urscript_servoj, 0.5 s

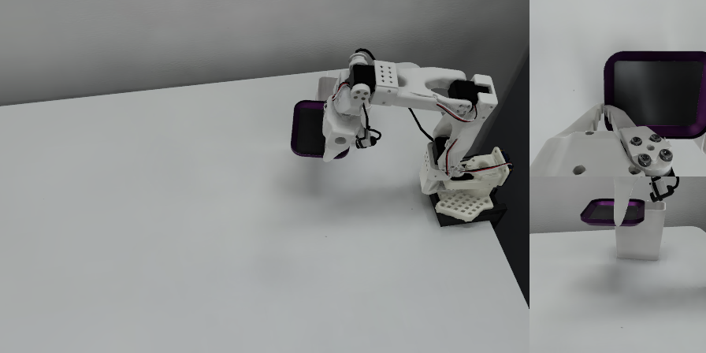R joints 10 -10 1 88 -91, 195 -42 124, 16 -3 -99, -24 -97 -1, 2. Camera 363 459 810, -8 -56 -83, -99 14 0
servoj([0.1676, -0.1751, 0.0164, 1.5334, -1.5956])
rq_move(251)

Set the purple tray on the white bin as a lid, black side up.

servoj([0.4702, -0.2299, -0.0078, 1.6073, -1.4821])
rq_move(255)
